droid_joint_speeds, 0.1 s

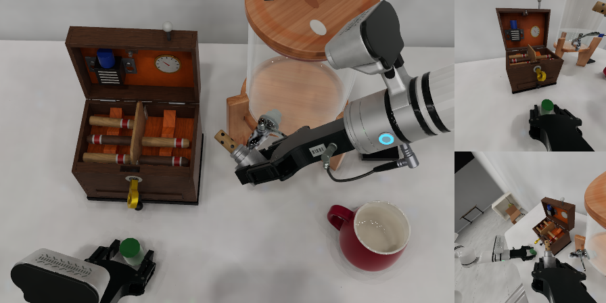R joints 41 79 -117 -79 108 62 -23, 363 -38 214, 5 72 -69, 73 -50 -47, 34. L joints 2 -98 154 99 37 -38 -76, 311 141 28, 70 -25 -67, -33 -94 0, 46. Camera 111 6 768, 44 -2 -90, -4 -100 0

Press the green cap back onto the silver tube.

[0.00, 0.00, 0.00, 0.00, 0.00, 0.00, 0.00, 0.68, 0.00, 0.03, 0.01, 0.04, -0.02, -0.02, 0.01, 0.84]
